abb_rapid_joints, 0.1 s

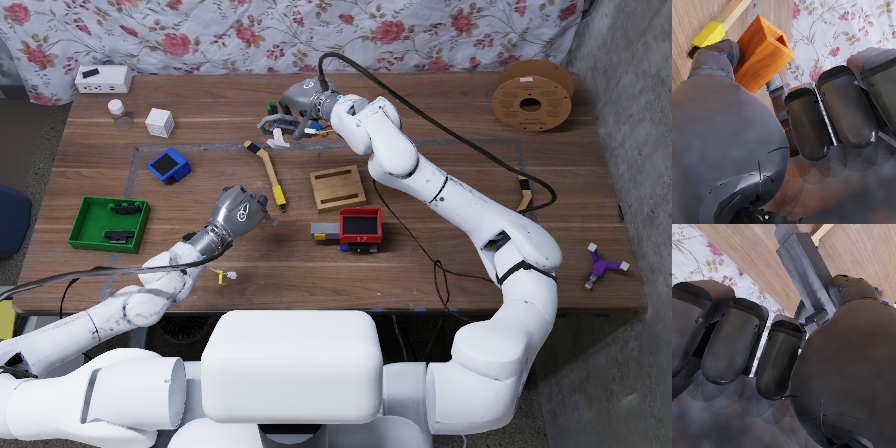R joints -2 -35 -54 -114 -36 -24 52, 602 57 309, 14 14 -98, -95 -25 -17, 19, tips -51 -149 233, -50 -178 233, -23 -145 131, -4 -146 130, 13 -153 123. L joints 58 76 37 -129 88 19 1, 506 169 156, 73 22 -65, 63 -58 52, 25, tips -59 155 217, -61 192 217, -29 158 121, -10 158 117, 5 162 110. Camera -166 -42 1252, 50 1 -87, 1 -100 0
T_ROB_R: MoveAbsJ [-1.7,-35.2,-54.4,-114.4,-36.0,-23.6,51.7], vmax, fine, tool0;
T_ROB_R: g_MoveTo 18.8;
T_ROB_R: Set_thumb [-51.2,-148.9,233.0];
T_ROB_R: Set_index [-49.6,-177.6,233.3];
T_ROB_R: Set_middle [-23.5,-145.0,131.4];
T_ROB_R: Set_ring [-3.5,-146.0,130.1];
T_ROB_R: Set_little [12.9,-153.0,123.2];
T_ROB_L: MoveAbsJ [58.3,75.7,37.4,-129.2,88.2,19.2,0.7], vmax, fine, tool0;
T_ROB_L: g_MoveTo 25.3;
T_ROB_L: Set_thumb [-58.7,155.3,217.1];
T_ROB_L: Set_index [-60.6,191.8,217.0];
T_ROB_L: Set_middle [-28.5,157.9,121.0];
T_ROB_L: Set_ring [-10.3,158.1,117.2];
T_ROB_L: Set_little [4.6,162.3,110.1];

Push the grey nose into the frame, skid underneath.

T_ROB_R: MoveAbsJ [-2.4,-38.8,-57.0,-118.0,-39.6,-21.9,49.1], vmax, fine, tool0;
T_ROB_R: g_MoveTo 0.0;
T_ROB_R: Set_index [-49.6,-177.4,233.3];
T_ROB_R: Set_little [12.9,-153.2,123.1];
T_ROB_L: MoveAbsJ [66.2,77.6,30.0,-129.1,82.2,20.1,2.7], vmax, fine, tool0;
T_ROB_L: g_MoveTo 0.0;
T_ROB_L: Set_thumb [-58.7,155.2,217.1];
T_ROB_L: Set_index [-60.5,191.6,216.9];
T_ROB_L: Set_ring [-10.3,158.2,117.2];
